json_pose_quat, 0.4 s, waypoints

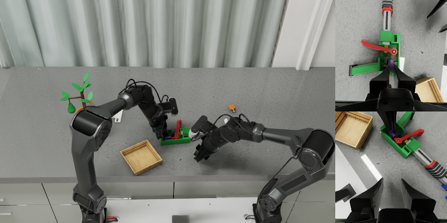R 178 -79 56, 32 36 -88, 78 -63 2, 38. L 273 51 54, 4 -35 -93, -99 -10 -1, 7. Camera -653 64 1065, 71 -2 -70, -2 -100 0
{"right": {"position": [0.178, -0.079, 0.056], "rotation": [0.097, -0.873, -0.420, -0.228], "gripper": 0.038}, "left": {"position": [0.273, 0.051, 0.054], "rotation": [0.118, 0.730, -0.659, 0.137], "gripper": 0.007}}

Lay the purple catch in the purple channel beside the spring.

{"right": {"gripper": 0.039}, "left": {"position": [0.274, 0.051, 0.046], "rotation": [0.116, 0.730, -0.660, 0.132], "gripper": 0.000}}
